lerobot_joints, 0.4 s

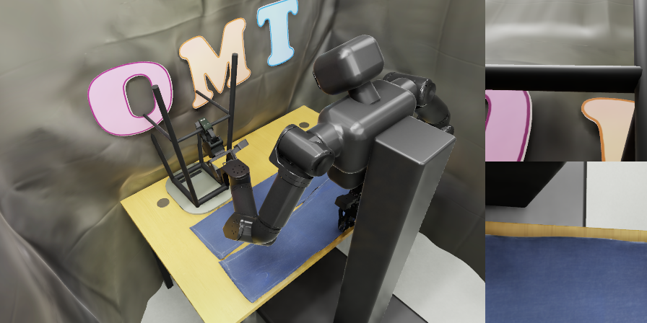R joints 12 -47 77 -131 20 56 19, 29 -50 28, 0 41 -91, 100 2 1, 10. L joints -3 32 -28 -101 -60 30 47, 518 253 438, 71 0 71, 71 0 -71, 41. Camera -491 762 1208, 62 -42 -66, -61 -79 -7
{"right_j1.pos": 11.9, "right_j2.pos": -46.8, "right_j3.pos": 76.6, "right_j4.pos": -130.6, "right_j5.pos": 19.7, "right_j6.pos": 55.7, "right_j7.pos": 19.2, "right_grip.pos": 9, "left_j1.pos": -2.7, "left_j2.pos": 31.9, "left_j3.pos": -28.2, "left_j4.pos": -100.9, "left_j5.pos": -59.9, "left_j6.pos": 29.8, "left_j7.pos": 47.1, "left_grip.pos": 38}

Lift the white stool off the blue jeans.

{"right_j1.pos": 11.9, "right_j2.pos": -46.5, "right_j3.pos": 76.4, "right_j4.pos": -130.6, "right_j5.pos": 19.6, "right_j6.pos": 56.0, "right_j7.pos": 19.3, "right_grip.pos": 0, "left_j1.pos": 3.3, "left_j2.pos": 32.6, "left_j3.pos": -27.9, "left_j4.pos": -100.6, "left_j5.pos": -59.1, "left_j6.pos": 29.0, "left_j7.pos": 53.6, "left_grip.pos": 65}
